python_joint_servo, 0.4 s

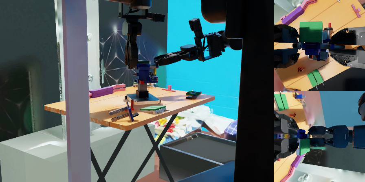R joints -28 -62 77 -104 -38 -23 12, 343 -45 157, 35 91 -24, 93 -36 2, 11. L joints -70 28 -94 -115 -20 69 -83, 384 61 149, 1 3 -100, -94 34 0, 14. Camera -696 858 311, 78 -60 -20, -61 -79 0
right.servo_j([-0.483, -1.080, 1.339, -1.811, -0.666, -0.409, 0.215])
right.gripper.move(0.011)
left.servo_j([-1.228, 0.489, -1.640, -2.003, -0.353, 1.205, -1.447])
left.gripper.move(0.014)

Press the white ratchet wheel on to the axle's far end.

right.servo_j([-0.483, -1.081, 1.339, -1.812, -0.666, -0.408, 0.216])
right.gripper.move(0.000)
left.servo_j([-1.227, 0.465, -1.644, -1.997, -0.357, 1.226, -1.450])
left.gripper.move(0.000)
